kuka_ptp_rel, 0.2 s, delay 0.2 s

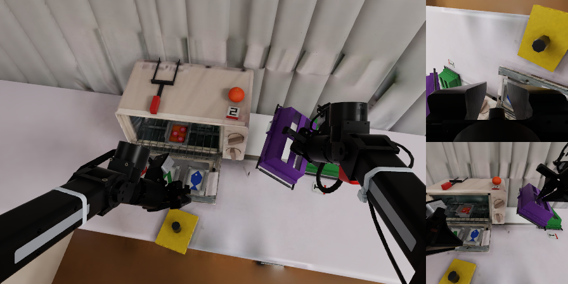R joints 4 99 72 -29 -17 28, 434 -154 195, 50 33 -80, 18 87 46, 16. L joints -12 83 42 -24 31 -19, 279 105 141, 23 -58 -78, 1 81 -59, 30. Camera 47 -2 793, 53 8 -84, 14 -99 0

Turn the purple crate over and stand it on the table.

R: PTP_REL {A1 -1.08, A2 -2.50, A3 -0.96, A4 -1.65, A5 -3.52, A6 -0.40}
R: GRIP(0.0)
L: PTP_REL {A1 1.07, A2 0.89, A3 0.71, A4 0.41, A5 3.17, A6 -1.04}
